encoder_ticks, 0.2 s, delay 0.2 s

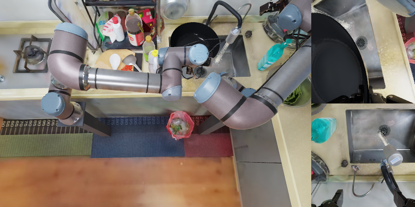R joints 44 -127 111 -94 -71 -41, 369 -582 428, 47 -2 -88, 1 100 -1, 88. L joints -3 -58 68 -103 -66 -168, 212 -214 244, 42 -7 -91, -89 20 -42, 8. Camera -292 -25 1095, 31 0 -95, -2 -100 -1
2550,598,3313,973,1239,1580,88,2019,1383,2822,872,1302,131,8

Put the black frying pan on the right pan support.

2550,598,3313,973,1239,1580,88,1944,1259,2799,1081,1322,-35,0
